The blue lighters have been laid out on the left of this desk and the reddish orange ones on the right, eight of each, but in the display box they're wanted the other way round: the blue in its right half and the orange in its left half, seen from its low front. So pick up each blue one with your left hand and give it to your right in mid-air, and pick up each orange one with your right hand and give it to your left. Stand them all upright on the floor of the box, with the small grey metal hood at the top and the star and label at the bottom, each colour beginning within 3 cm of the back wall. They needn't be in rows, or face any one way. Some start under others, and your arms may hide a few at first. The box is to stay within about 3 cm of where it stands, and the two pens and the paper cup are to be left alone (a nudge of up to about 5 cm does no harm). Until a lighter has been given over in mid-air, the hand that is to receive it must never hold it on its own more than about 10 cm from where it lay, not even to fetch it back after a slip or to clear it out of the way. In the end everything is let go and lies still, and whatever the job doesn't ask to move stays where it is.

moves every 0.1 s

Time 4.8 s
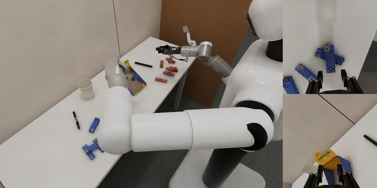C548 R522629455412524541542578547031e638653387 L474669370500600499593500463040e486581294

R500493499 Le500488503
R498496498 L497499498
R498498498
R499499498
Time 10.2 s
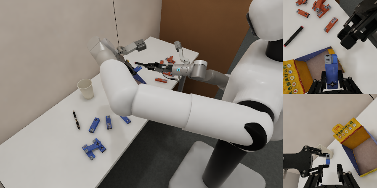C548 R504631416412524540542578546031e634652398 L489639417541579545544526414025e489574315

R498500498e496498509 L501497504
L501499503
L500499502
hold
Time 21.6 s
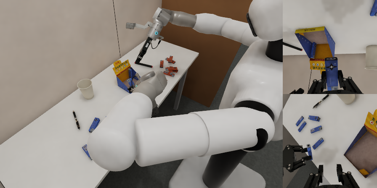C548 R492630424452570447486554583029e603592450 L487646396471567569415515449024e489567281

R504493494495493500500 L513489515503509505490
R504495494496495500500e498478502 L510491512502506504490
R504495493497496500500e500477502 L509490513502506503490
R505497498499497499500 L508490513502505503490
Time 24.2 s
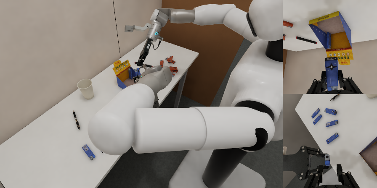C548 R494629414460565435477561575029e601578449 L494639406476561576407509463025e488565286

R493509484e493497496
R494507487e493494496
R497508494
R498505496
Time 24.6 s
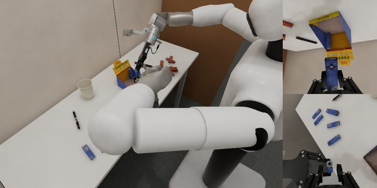C548 R492631410460564434476562575029e599577448 L494639406476561576407509463025e488565286

R499503497500500500471
R500503498500500500471
R500502498500500500483e498494499
R500501499500500500489e498493499
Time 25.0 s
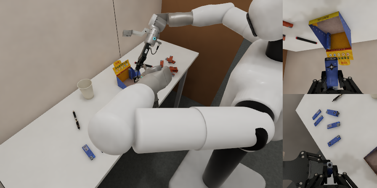C548 R492631410459563434476562575011e598577448 L494639406476561575407509463025e488565286

R501501499501499500489
R501501499501499499489
L500500500500500500516
L500499500500500500516
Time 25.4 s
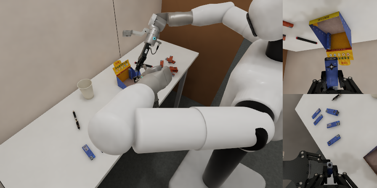C548 R492632409460564435476561575011e598576448 L494639406476561575407509463031e488565285

L502493493500500500513
L504489486
R498499503 L501490476
R496498507 L497493470498499499500
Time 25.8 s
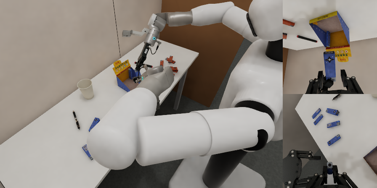C548 R491631410460564434476561575011e598575447 L494635399476561575407509463039e490564278

R496500510501502500490e498492498 L490502468496498498500
R497502511502503500490e500491499 L485507470495498497500
R498504512504505500490 L481512470493497496500
R497504511505507500490 L479513472492496495500
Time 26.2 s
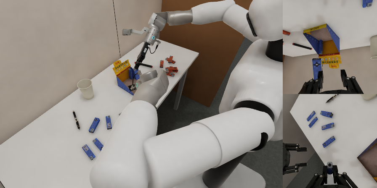C548 R490633414457567440481558579011e598573448 L489638387477568569409510460039e493566267

R498503510506509500490 L479514473492496495500
R496499508507510501490 L479514473492496496500e505509485
R497498507507510501490 L479514473492496496500e505510487
R497498507506509501490 L479514474492495495500
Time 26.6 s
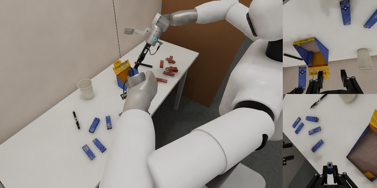C548 R489636419449573454493550587011e602572450 L480644376478577559412510454039e495568262

R497499507506509501490 L480514474492495495500
R496499508507510501490 L480514474492496496500
R496499507507510501490 L479515473492496495500
R497500507507510500490 L479515473492496495500
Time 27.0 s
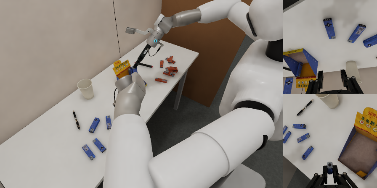C548 R488637423443577471507540591011e605571451 L472649366480585549415510449039e496569260

R498501508507510500490 L479514473492496495500
R498502508507510500490 L480514473492496495500
R498504509507510500490e500508501 L480514472492496496500e500506498
R498505508508510500490e498512501 L480515472492496496500e499506500
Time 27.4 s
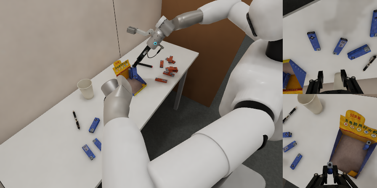C548 R487639428440580490522529593012e605571451 L464654355483591538418508443039e496570259

R497502505506510501490 L480515473492495495500
R496502504506510500490 L480515473492496495500
R496502506507510500490 L481516473491496495500
R497503506507509500490e492517498 L481516472491496495500
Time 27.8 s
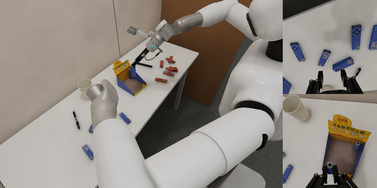C548 R486640432440580508537518591012e602573450 L456660344488596526422507438039e495570261

R498505507507510500490e492521498 L482516473492496495500
R496504503505510501490 L482516474492496496500
R497500500503505501490 L490511483494498497500
R497500503503505500490 L492510486494498497500
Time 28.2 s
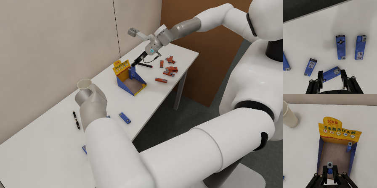C548 R485642434442579521547512587012e599579448 L449664336491598517425505434039e494570265

R497502507505508500490e491516495 L492511485494497496500
R498503503504506500490e493519496 L494510488495498497500
R498503502502506501490 L496509490494498497500
R496500506504507501490 L496510491494498496500
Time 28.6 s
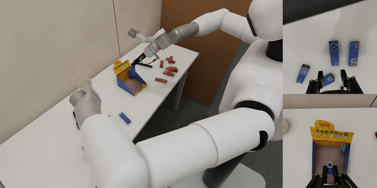C548 R485643437445577532556506583012e596583446 L447667333495599509427503432039e492569270

R497501504504506500490 L496509491495498497500
R498503504503505500490 L499509493495498498500
R499505507503505500490 L501509496495498498500
R499505507503504499490 L501509497496499497500
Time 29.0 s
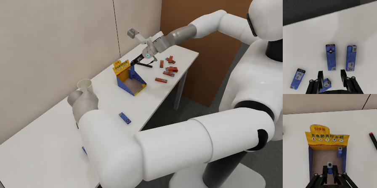C548 R484643439447575540562502579012e592584444 L446670331498600503429501430039e490569274

R499505506502503499490 L500509497497499498500
R499504507502503500490 L501509497498499499500
R500504505 L502507498
R500503502 L501504498
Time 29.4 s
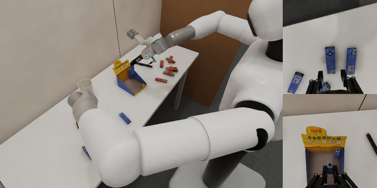C548 R483644440448574543564500577012e591584443 L446672331499600501430500429039e489570277

L501502499
L501502499
L502502498
L502502498
L501501499
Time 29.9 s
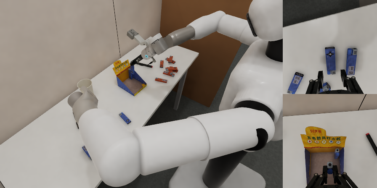C548 R483645441448574543564500577012e591585443 L446672330499600501430500429039e489570277

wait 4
R494506504 L500507500
R489512509 L500513500
R486519514 L500520500
R483523516 L500524501499499500500
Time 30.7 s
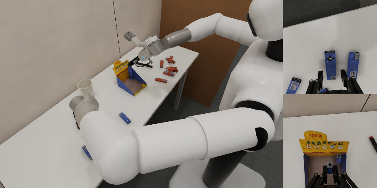C548 R478650444448574543564500577012e588587441 L446679330499600501430500429039e489573278

R487529513 L500522501
R491532510 L500518500
R496533506 L499512499
R498531503 L500507500
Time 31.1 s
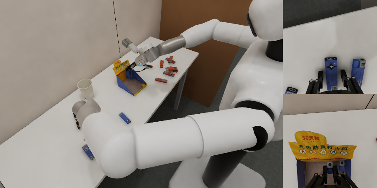C548 R474662448448574543564500577012e585592437 L446685330500600500430500428039e488575281

R500522502e499517495 L499503501500500500461
R500514501e500513497 L499502501500500500461
R499507500 L499500501500500500474
R498503499 L500500500500501500476
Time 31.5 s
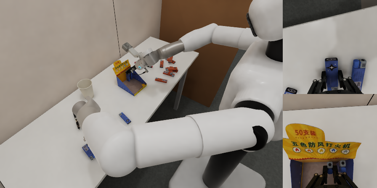C548 R474667449448574544564499577012e585596436 L446685330500600500430500428025e488576282

R500503498 L500500500500501500476
R501503498 L500500501500500500476
R501503498 L500491500
R501503498 L500482500
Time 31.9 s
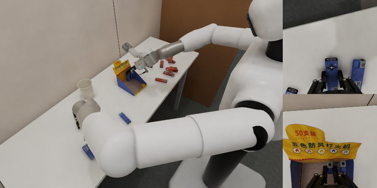C548 R474667449448574544564499577012e584596435 L446684330500600500430500428025e488575281

R501503498499500500514 L501473506502500501490
R501502498499500500507 L504469511503501502490
R501502498499500499505 L509473518504502503490
L513478524506503503490
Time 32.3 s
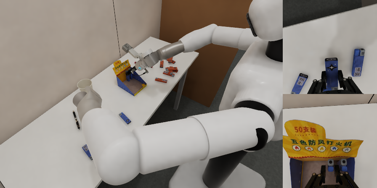C548 R475669448449574543564499577019e585597435 L449674335498600503429501429025e489570277

R499490500 L516483528508504504490
R500482499 L516485529509504505490
R500476498499500501511 L518487529509504504490
R501475498499499501511 L518487529509504504490
